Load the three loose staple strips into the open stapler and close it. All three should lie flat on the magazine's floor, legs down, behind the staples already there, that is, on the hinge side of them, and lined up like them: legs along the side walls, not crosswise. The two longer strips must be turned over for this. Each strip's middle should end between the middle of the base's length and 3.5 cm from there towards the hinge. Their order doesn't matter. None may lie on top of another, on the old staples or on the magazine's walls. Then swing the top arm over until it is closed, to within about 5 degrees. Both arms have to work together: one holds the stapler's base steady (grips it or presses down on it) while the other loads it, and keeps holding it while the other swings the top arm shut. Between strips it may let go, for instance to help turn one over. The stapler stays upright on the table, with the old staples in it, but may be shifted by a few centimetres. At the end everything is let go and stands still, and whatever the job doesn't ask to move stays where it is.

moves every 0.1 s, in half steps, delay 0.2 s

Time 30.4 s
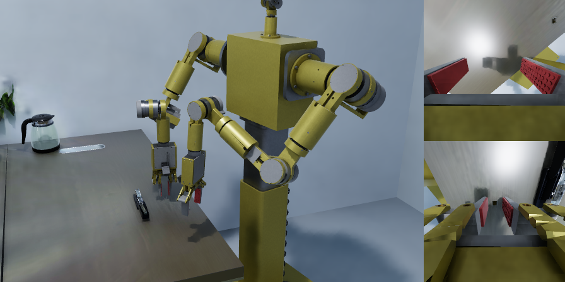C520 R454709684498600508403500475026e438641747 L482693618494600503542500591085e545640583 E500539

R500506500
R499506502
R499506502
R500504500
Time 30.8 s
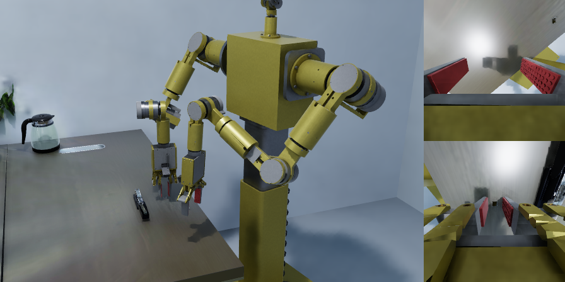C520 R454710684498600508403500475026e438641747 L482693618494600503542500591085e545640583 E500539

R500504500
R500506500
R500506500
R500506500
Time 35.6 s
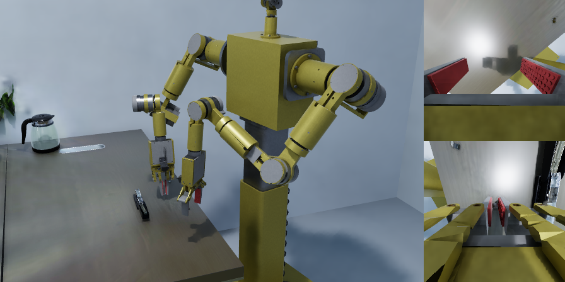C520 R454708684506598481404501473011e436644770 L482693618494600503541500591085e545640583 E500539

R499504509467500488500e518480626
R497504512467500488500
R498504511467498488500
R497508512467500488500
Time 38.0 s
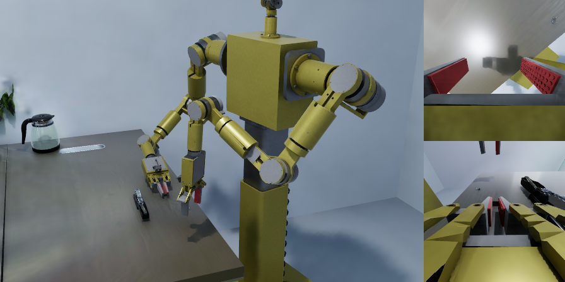C520 R454710687533529410406501466011e475653814 L482693618494600503542500591085e545640583 E500539

hold
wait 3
R500504500
R501506498
R501506498
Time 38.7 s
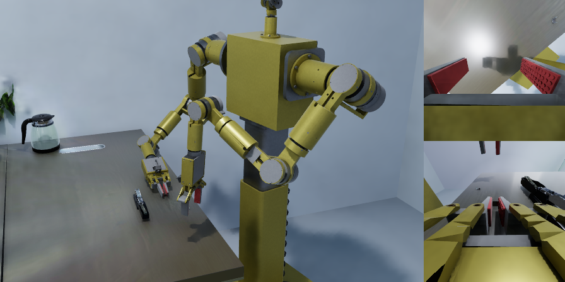C520 R454710687533529410406501466011e475653813 L482693618494600503542500591085e545640583 E500539

R500504500
R500504500
R500504500
R498504499
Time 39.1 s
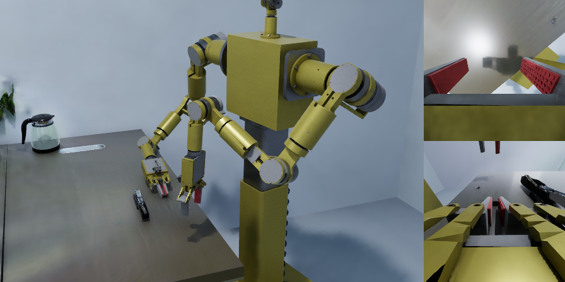C520 R454711687533529410406501466011e475653813 L482693618494600503542500591085e545640583 E500539

R500504500
R500504500
R500500500
R500500500
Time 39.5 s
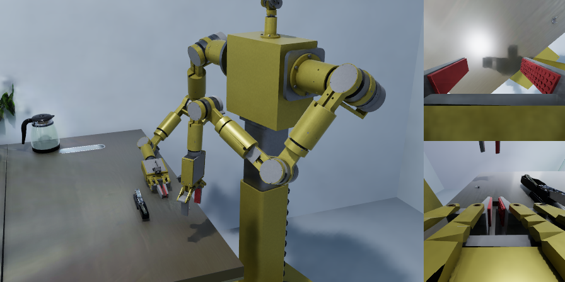C520 R454712687533528410406501466011e475654812 L482693618494600503542500591085e545640583 E500539

hold
hold
R500500500500500500515
R500500500500500500515
R500500500500500500513
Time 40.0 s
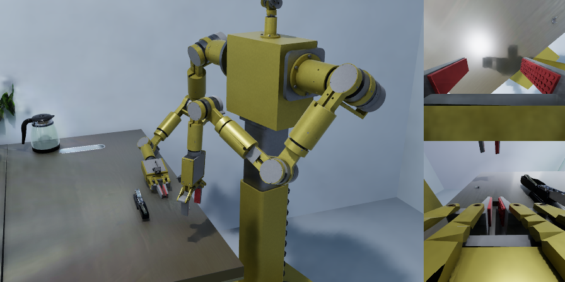C520 R453712687533528410406501466012e475654812 L482693618494600503542500591085e545640583 E500539

hold
hold
hold
hold
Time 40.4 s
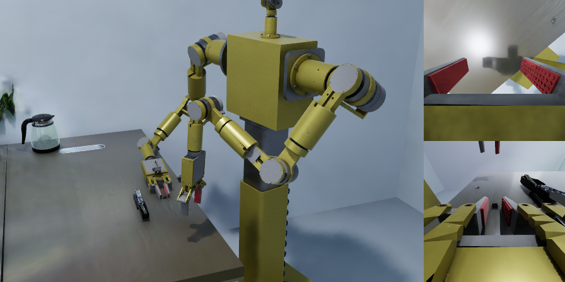C520 R453712687533528410406501466024e475653813 L482693618494600503542500591085e545640583 E500539

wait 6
R495490511
R492480523
R495470523506502502500
R498462518511502502500
R508478503518502505500
R516496487527504506500
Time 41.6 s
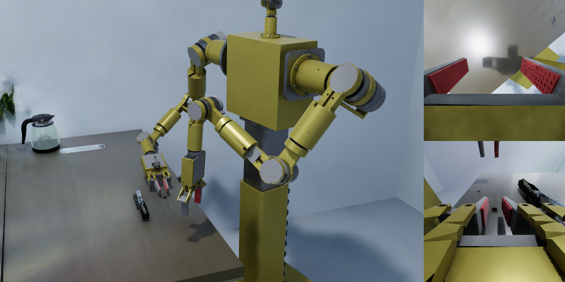C520 R452706689532530410406501467024e474650817 L482693618494600503542500591085e545640583 E500539

R519498486521502504500
R518500488518502505500
R518504483524504506500
R516502486520502506500
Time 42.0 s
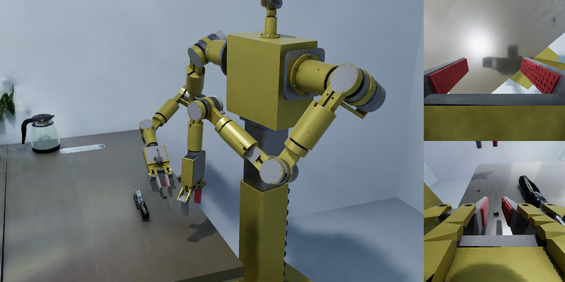C520 R454704687528546416404504471024e469644823 L482693618494600503542500591085e545640583 E500539

R514498485519502503500
R516502482526504505500
R513498484521502509500
R511496483519502508500e468510460
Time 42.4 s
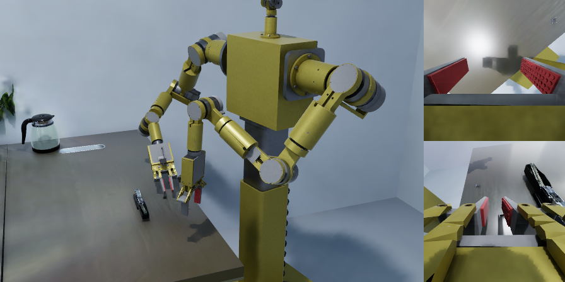C520 R458706684524561424403507475024e456638823 L482693618494600503542500591085e545640583 E500539

R516498479523504505500e479532441
R510498480519502508500
R513494477519502508500
R518498476523504505500
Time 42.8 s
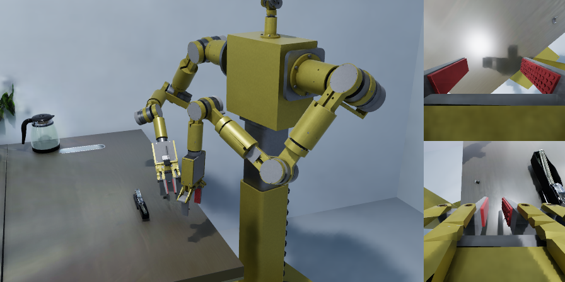C520 R461706681519574436402507479024e447639813 L482693618494600503542500591085e545640583 E500539

R513492473517504504500
R514494475518504505500
R517498478524504506500e470512392
R515494474518502505500e471502405
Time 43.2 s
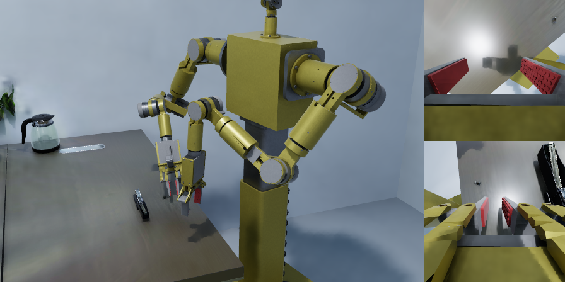C520 R464707678514584448402506484024e445646797 L482693618494600503542500591085e545640583 E500539

R512496477518502505500
R517498478524506504500
R516494479519504503500
R516496479519502503500
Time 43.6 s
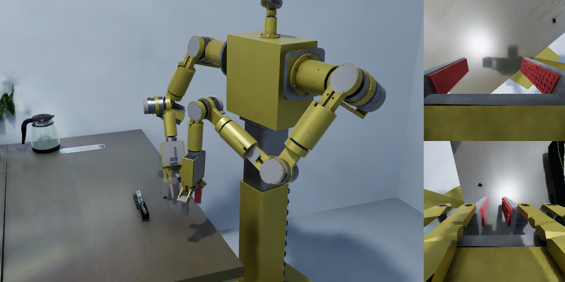C520 R467707675510592461401506487024e441648778 L482693618494600503542500591085e545640583 E500539

R517498478523504505500
R515496477518504505500
R516498479517504504500
R515500484519504503500
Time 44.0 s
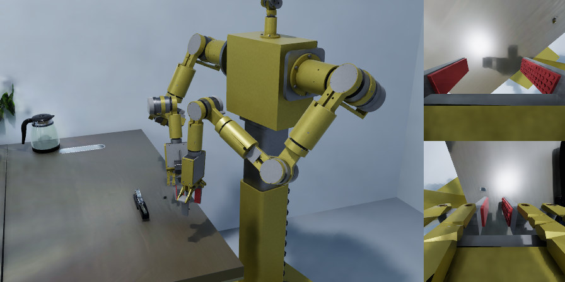C520 R470706670506598479400505492024e442647754 L482693618494600503542500591085e545640583 E500539

R515496481518502502500
R513498484513502502500
R510500488512502503500
R509500489514502504500
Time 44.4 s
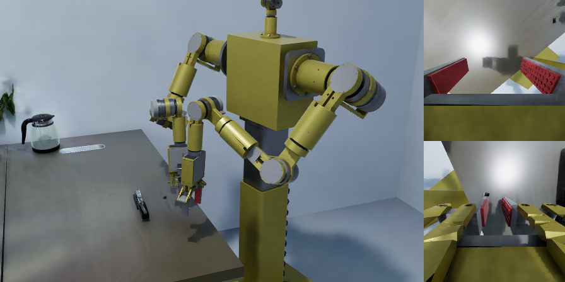C520 R473707667503600492400503495024e445644739 L482693618494600503542500591085e545640583 E500539

R509498489512504503500
R509500489511504502500
R507500490511502502500
R505500492509500501500e501480472
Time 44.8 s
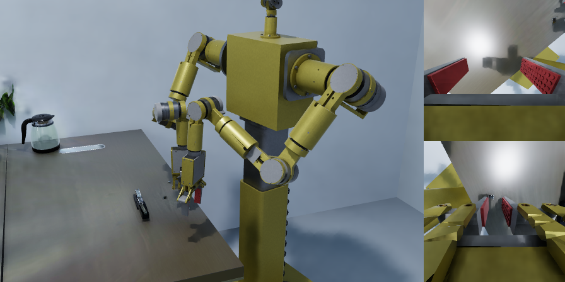C520 R475707665501600502400501498024e448641730 L482693618494600503542500591085e545640583 E500539

R505502496e495484485
R502504497
R502506497
R502504497
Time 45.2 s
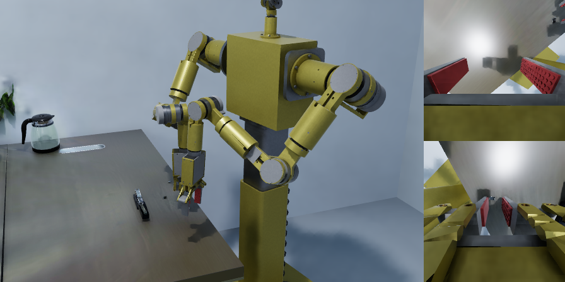C520 R476707664500600507400500498024e449638725 L482693618494600503542500591085e545640583 E500539

R504504498
R504504498
R502504497
R502504497
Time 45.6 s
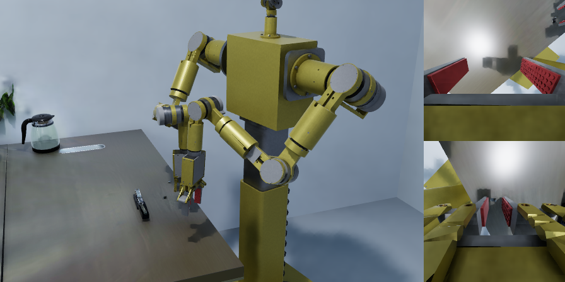C520 R476708664500600507400501498024e450638724 L482693618494600503542500591085e545640583 E500539

R501504498502502501500
R503504499
R504504498
R504504498
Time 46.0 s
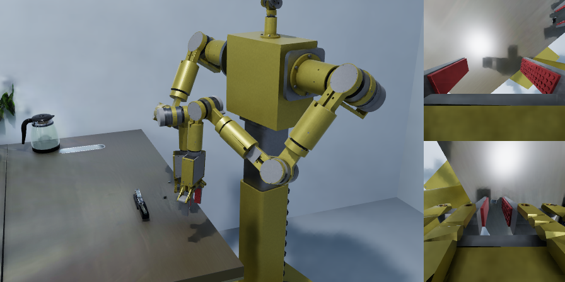C520 R477708663500600507400500499024e450638723 L482693618494600503542500591085e545640583 E500539

R502504497
R501504498
R503504499
Re496492495
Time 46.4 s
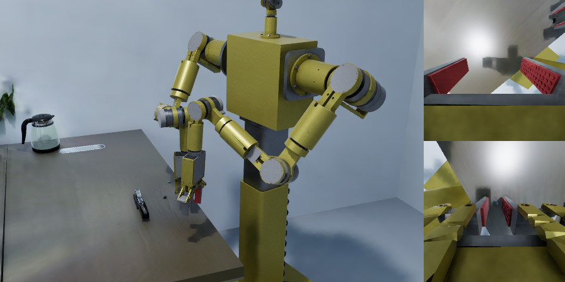C520 R477709662500600508400500499024e451638723 L482693618494600503542500591085e545640583 E500539

Re493492496
hold
hold
hold
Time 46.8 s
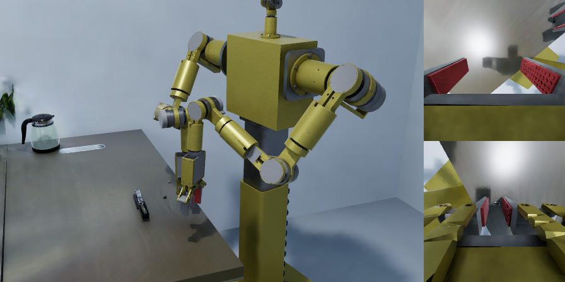C520 R478710662500600507400500499024e451638722 L482693618494600503542500591085e545640583 E500539

R498502499
R497504501501502498500
R499504502501504498500
R499504502
R499506502500504500500
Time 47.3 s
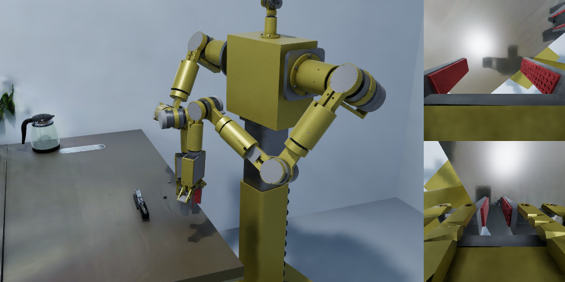C520 R478710662500600508400500499024e451638722 L482693618494600503542500591085e545640583 E500539

R497506501
R496504502500504500500
R499504502
R499504502
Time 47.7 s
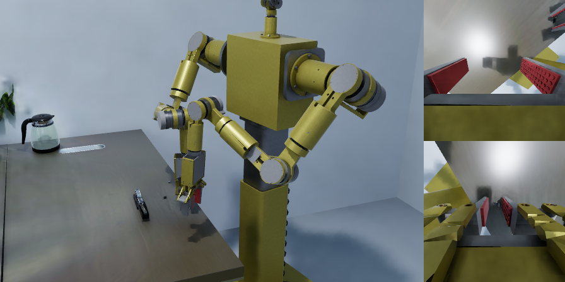C520 R478711662501600508400501502024e451638723 L482693618494600503542500591085e545640583 E500539

R497504501500502500500
R497506501
R500506500500502500500
R499504502
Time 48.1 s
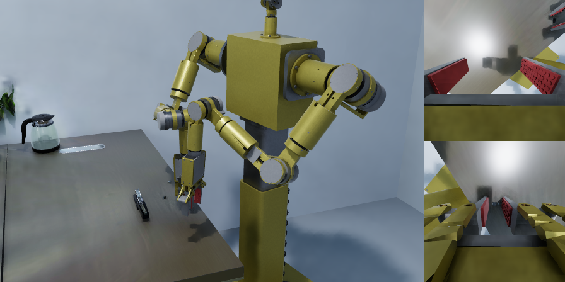C520 R477711663501600508400501503024e451638723 L482693618494600503542500591085e545640583 E500539

R499504502
R500506500
R500504500
R500504500
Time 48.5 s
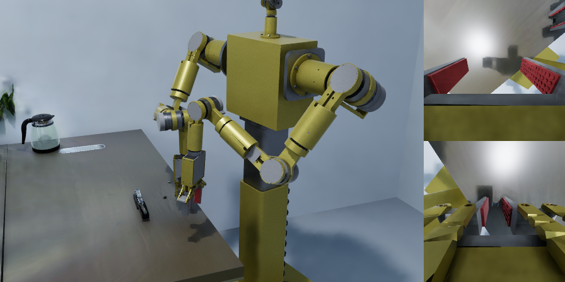C520 R477712663501600508400501504024e451639724 L482693618494600503542500591085e545640583 E500539

R498506499
R500506500
R500504500
R500504500
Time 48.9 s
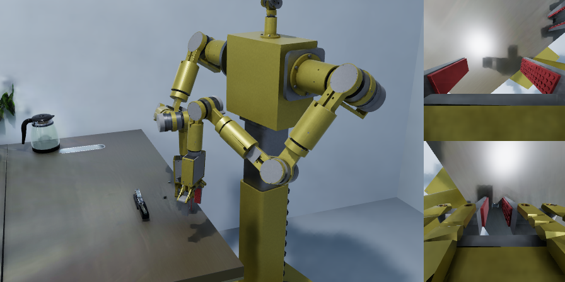C520 R477713663501600508400501504024e451639724 L482693618494600503542500591085e545640583 E500539

R500504500
R500506500
R500506500
R500500500
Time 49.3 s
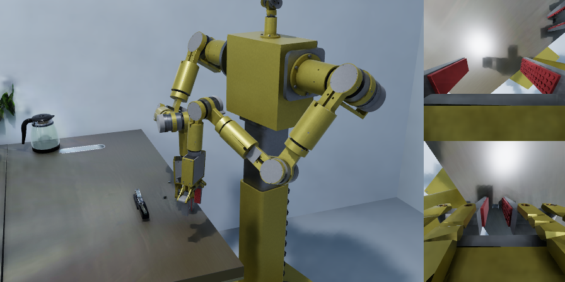C520 R477714662501600508400501505024e451639724 L482693618494600503542500591085e545640583 E500539

hold
hold
R500498500
R500496500
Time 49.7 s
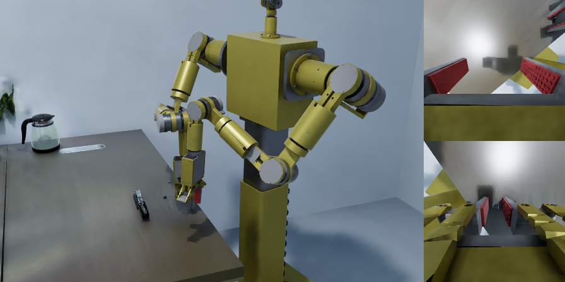C520 R477714662501600507400501506024e451639724 L482693618494600503542500591085e545640583 E500539

hold
R500500500500500500491
R500500500500500500491
R500500500500500500493
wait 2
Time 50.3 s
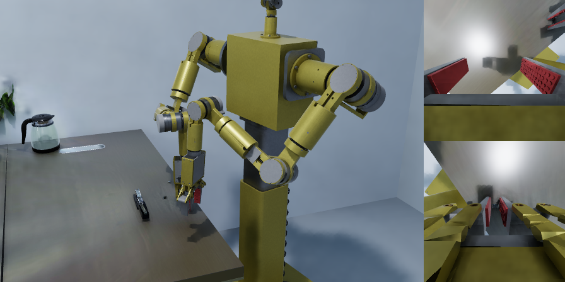C520 R477714663501600508400501506015e451639724 L482693618494600503542500591085e545640583 E500539

hold
R500500500500500500493
R500502500500500500493
R500502500500500500495
